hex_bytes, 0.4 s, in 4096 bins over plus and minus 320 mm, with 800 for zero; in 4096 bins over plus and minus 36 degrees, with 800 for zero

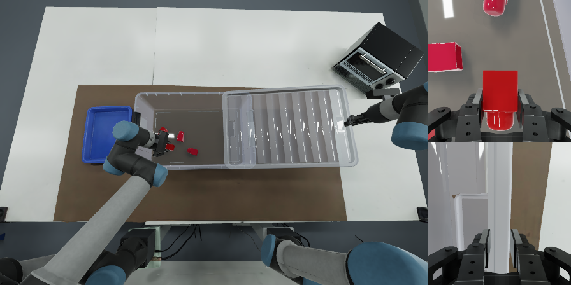R 630 622 198, 7 100 0, 100 -7 3, 20. L -236 792 113, 25 97 -6, -19 -1 -98, 30. Camera 863, 2 99 17, 100 -2 0

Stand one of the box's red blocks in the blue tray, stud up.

800800800800800800FF077D7384CC83B86328BFFF
